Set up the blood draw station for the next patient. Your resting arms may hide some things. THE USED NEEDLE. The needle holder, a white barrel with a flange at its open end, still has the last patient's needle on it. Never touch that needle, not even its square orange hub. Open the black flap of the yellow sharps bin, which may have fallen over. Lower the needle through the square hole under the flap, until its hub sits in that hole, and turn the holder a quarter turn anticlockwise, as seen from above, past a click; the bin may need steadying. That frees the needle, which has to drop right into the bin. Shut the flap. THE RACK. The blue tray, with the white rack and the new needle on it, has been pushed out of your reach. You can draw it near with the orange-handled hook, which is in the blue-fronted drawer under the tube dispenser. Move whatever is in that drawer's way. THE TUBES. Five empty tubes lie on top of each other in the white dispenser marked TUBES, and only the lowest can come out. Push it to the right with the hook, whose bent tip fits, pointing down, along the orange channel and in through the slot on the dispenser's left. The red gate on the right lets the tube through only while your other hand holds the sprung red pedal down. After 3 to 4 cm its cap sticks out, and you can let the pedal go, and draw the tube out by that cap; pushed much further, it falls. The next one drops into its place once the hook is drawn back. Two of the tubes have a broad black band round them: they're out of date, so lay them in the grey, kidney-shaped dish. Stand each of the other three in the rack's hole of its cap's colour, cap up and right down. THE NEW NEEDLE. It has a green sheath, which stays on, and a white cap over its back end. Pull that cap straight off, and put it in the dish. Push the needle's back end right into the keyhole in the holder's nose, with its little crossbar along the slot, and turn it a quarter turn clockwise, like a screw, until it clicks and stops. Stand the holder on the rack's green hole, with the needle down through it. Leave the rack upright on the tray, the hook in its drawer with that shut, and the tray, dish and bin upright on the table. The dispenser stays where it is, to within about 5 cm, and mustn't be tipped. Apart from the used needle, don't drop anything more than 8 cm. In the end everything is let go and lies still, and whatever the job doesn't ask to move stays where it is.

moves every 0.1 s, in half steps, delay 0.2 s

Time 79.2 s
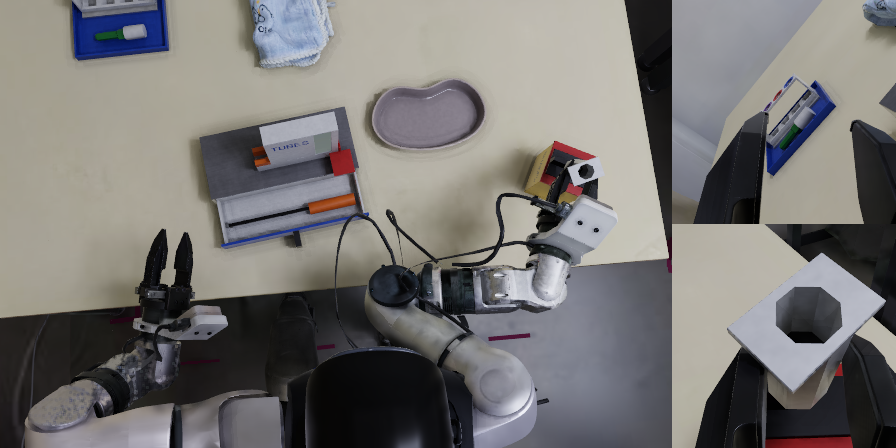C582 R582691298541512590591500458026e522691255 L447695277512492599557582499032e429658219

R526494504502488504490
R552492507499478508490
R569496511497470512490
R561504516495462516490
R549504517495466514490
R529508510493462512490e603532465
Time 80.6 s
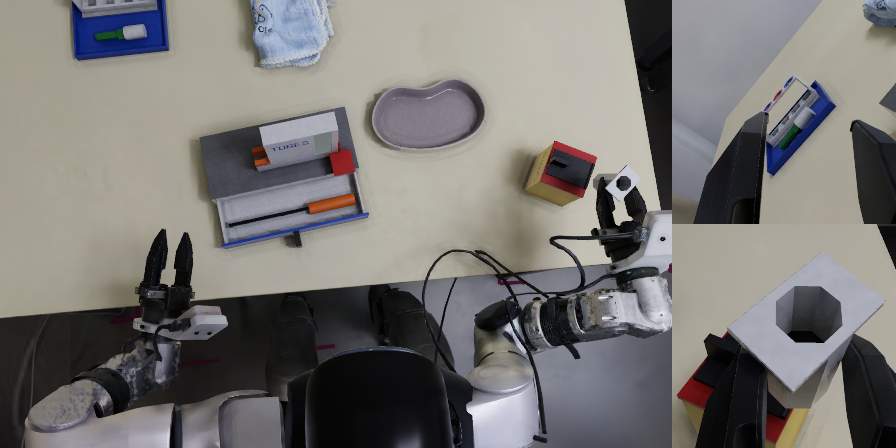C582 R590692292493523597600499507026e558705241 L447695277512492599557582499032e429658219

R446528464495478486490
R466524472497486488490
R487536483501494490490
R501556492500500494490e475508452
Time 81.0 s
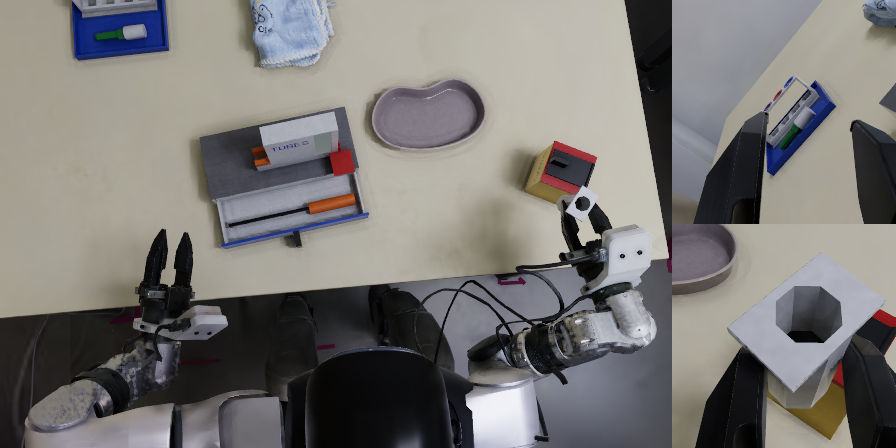C582 R578697286479529593597492524026e556709229 L447695277512492599557582499032e429658219

R505568490e480506445
R510568499
R511568509
R516554505
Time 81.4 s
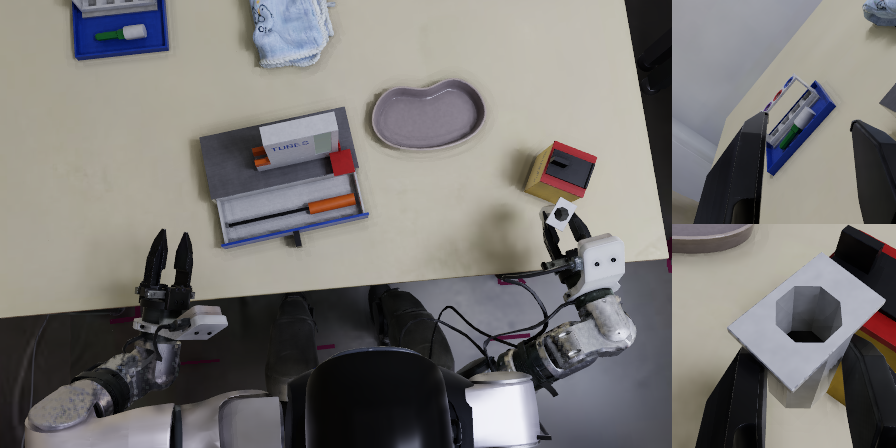C582 R576706285478530593596491526026e552710223 L447695277512492599557582499032e429658219

R520540505
R521534509e516498493
R523526514e522496497
R523514516
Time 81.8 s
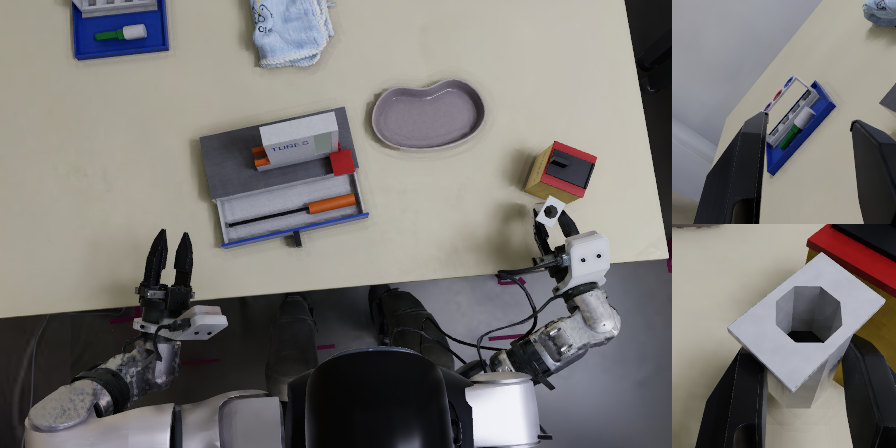C582 R577716289478529593596490526026e550710222 L447695277512492599557582499032e429658219

R525504518
R525502518
R527502516
R527502516498504496490
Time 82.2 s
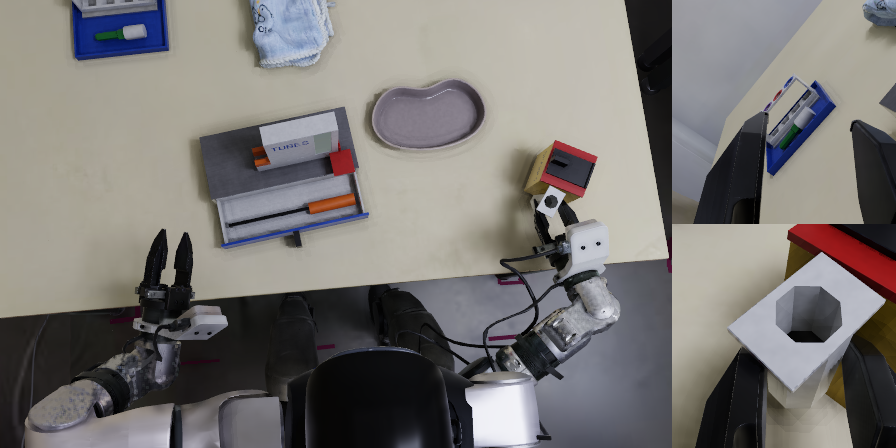C582 R578718293477529593596491527026e553710224 L447695277512492599557582499032e429658219

R529502514498504496490
R525504512498506496490
R526504508498506496490
R524502508498506496490
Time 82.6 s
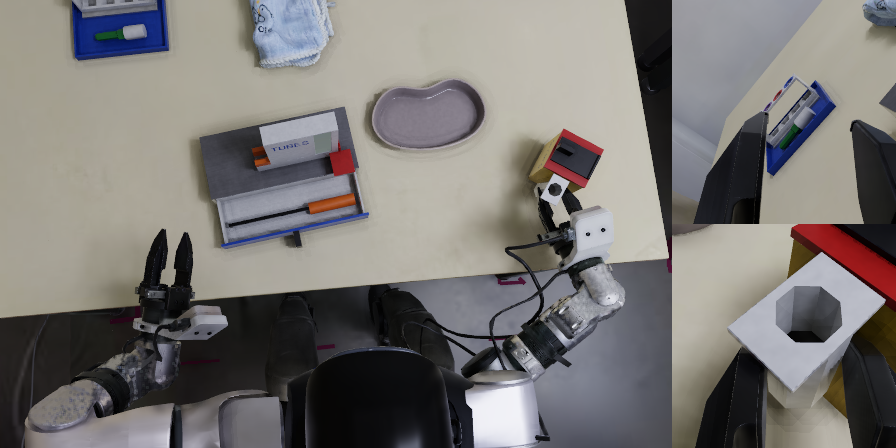C582 R580718297476529593596490527026e556709227 L447695277512492599557582499032e429658219

R526500508498506496490
R526500508498506496490
R524500504498506496490
R520500499500506496490
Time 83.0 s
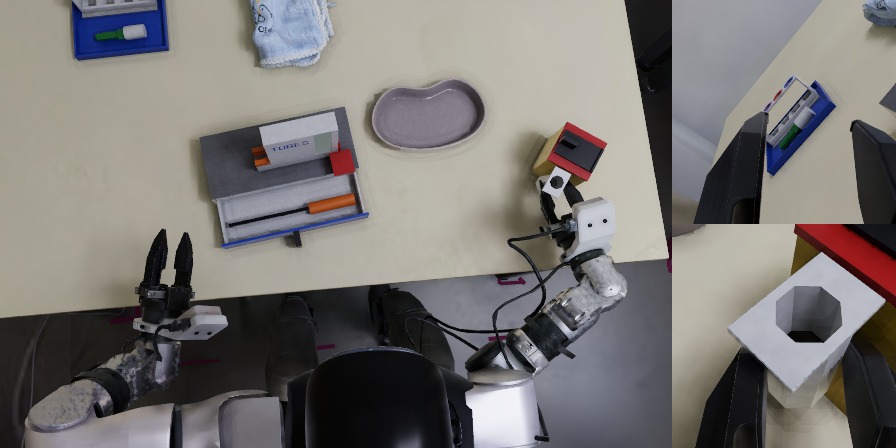C582 R581718300476529593596490527026e557708229 L447695277512492599557582499032e429658219

R518498495500506498490
R520496495500506496490
R518496495500506498490
R518498493500506498490
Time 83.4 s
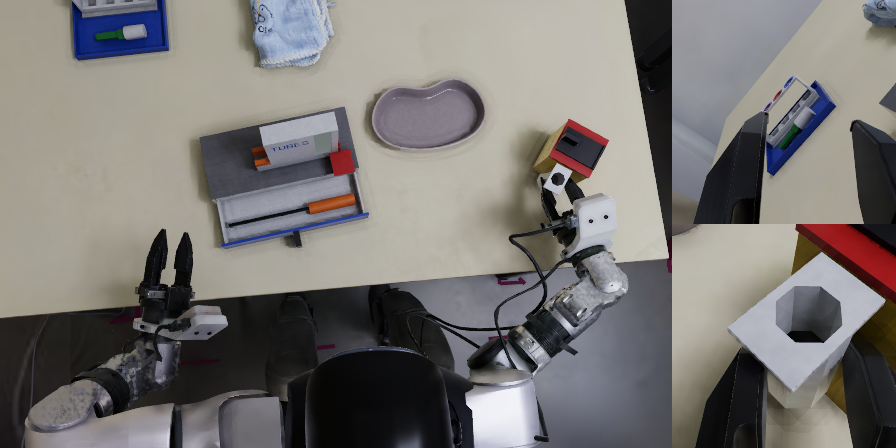C582 R581719301476530593596490527026e558708230 L447695277512492599557582499032e429658219

R518498493500506498490
R518498493500506498490
R518498493500506498490
R518498493500506496490
R514498495
R510498497
R508500497
R508498497
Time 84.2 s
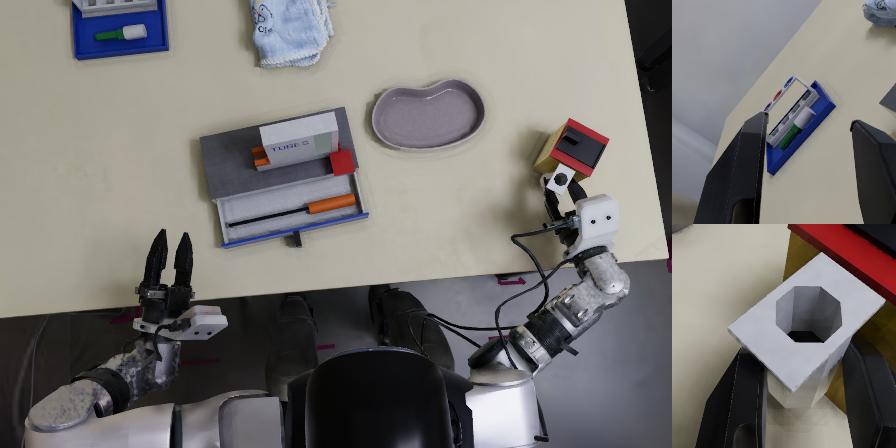C582 R582718300478530593596490526026e558708230 L447695277512492599557582499032e429658219

R508498497
R508498497
R508498497
R508498497
R506500496
R504500498
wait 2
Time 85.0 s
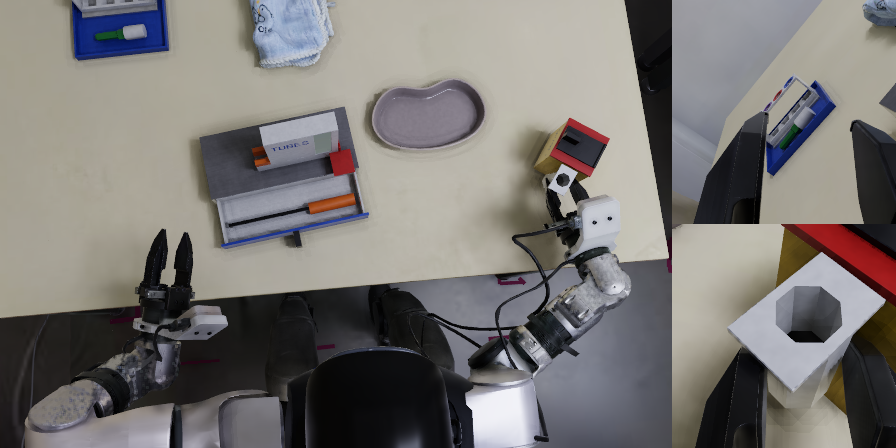C582 R583718300479530593596489525026e558708229 L447695277512492599557582499032e429658219

hold
R495496484498498500490
R490494469498496500490
R481490459494486504490
R477486456492476505490
R478486463488466507490
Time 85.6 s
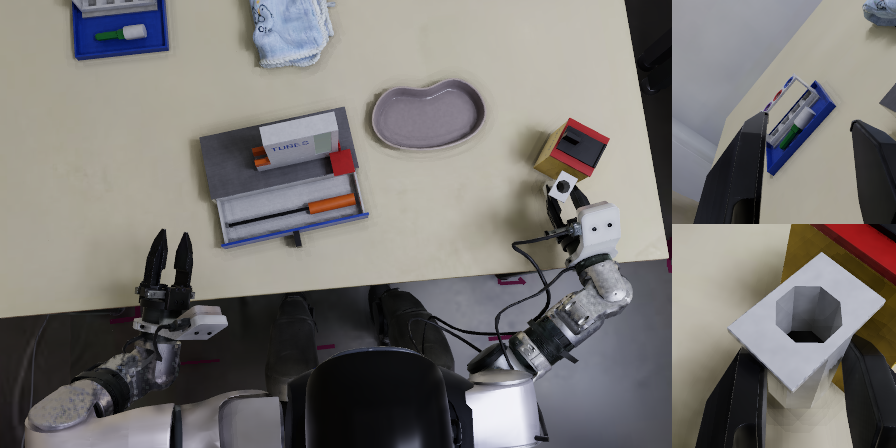C582 R583718297478532592596488527026e558708227 L447695277512492599557582499032e429658219

R480492469484462507490
R482506475481460509490e559472488
R483518479481460509490e559468490
R485522485485466509490
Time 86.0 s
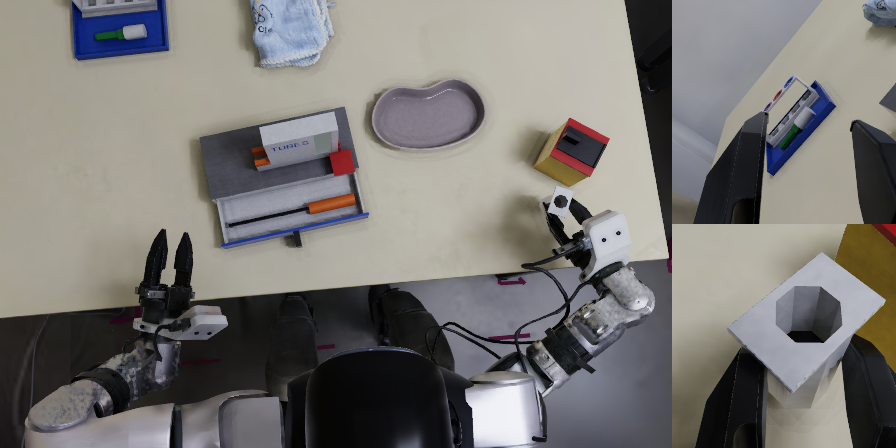C582 R580716290458541581587493549026e565706225 L447695277512492599557582499032e429658219

R486522493491476509490
R492518493495486508490
R496514496498494504490e517488491
R500514498e517488485
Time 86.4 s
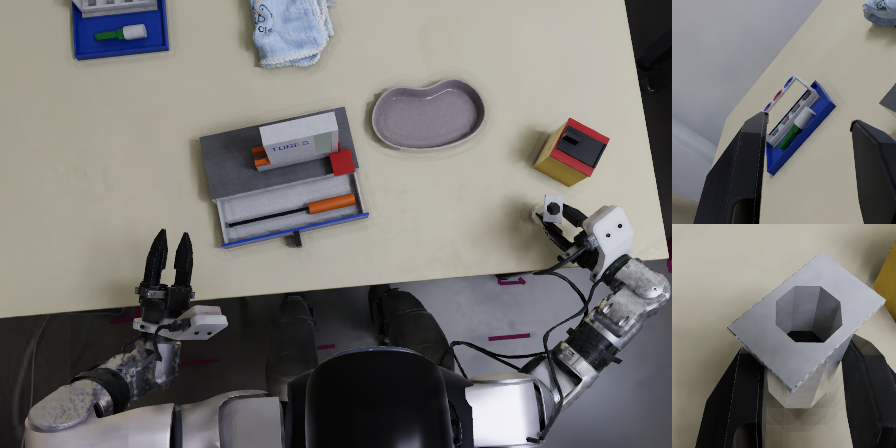C582 R578719288445545570578499562026e571702224 L447695277512492599557582499032e429658219

R500514500
R498514502502500506490
R502508500
Re506494494
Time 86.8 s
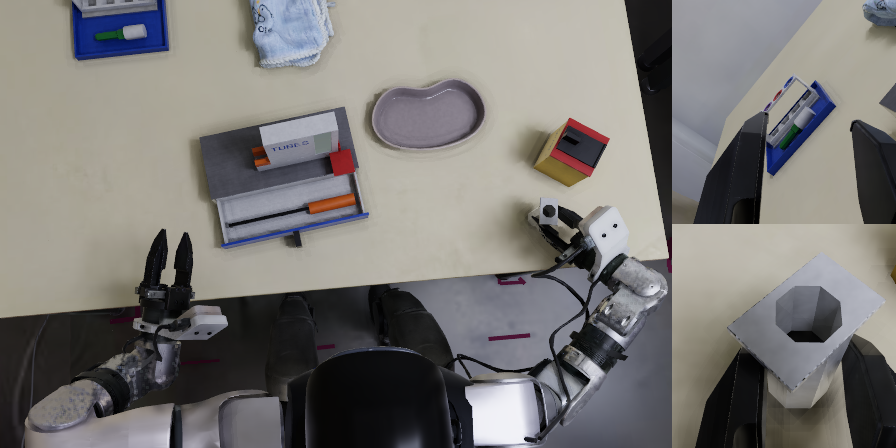C582 R578723287443546568577500564026e573700223 L447695277512492599557582499032e429658219

Re507494492
hold
hold
R504500498
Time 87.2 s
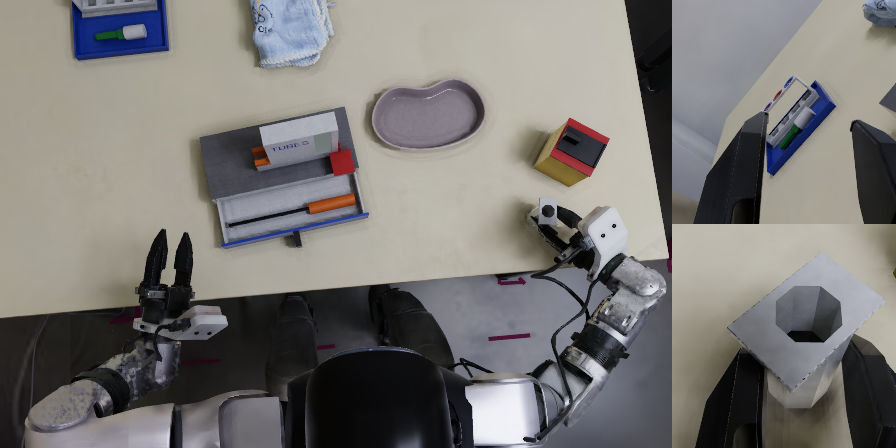C582 R577723288442545568576500565026e574700223 L447695277512492599557582499032e429658219

R504500498
R504500498
hold
hold
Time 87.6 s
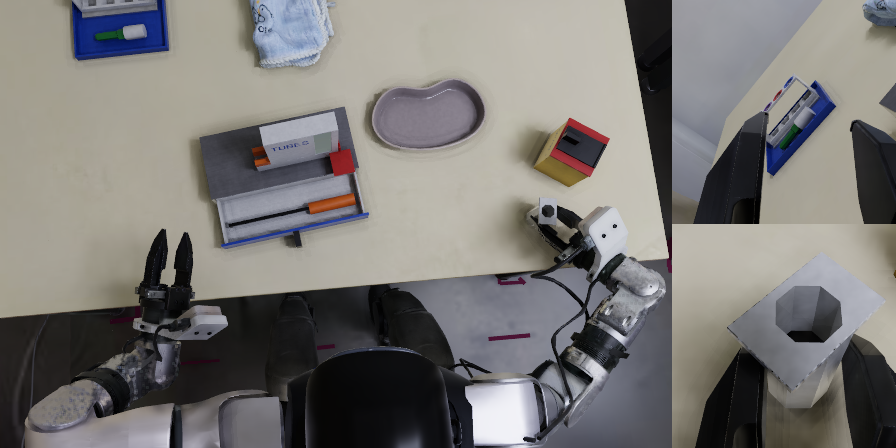C582 R577723288442544568577501564026e574700223 L447695277512492599557582499032e429658219

hold
R502500498500502500522
R502500498500502500522
R500500500500500500518
R498496502
R498496504
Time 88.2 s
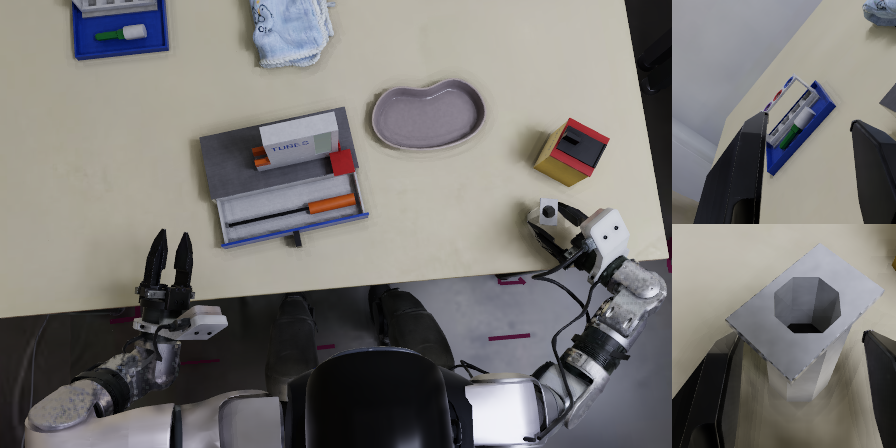C582 R578723287443545569577501563047e574700222 L447695277512492599557582499032e429658219

R498496504
R498496504
R498498504
R498498502
R507490492
R515482481
R526462472
R528448468
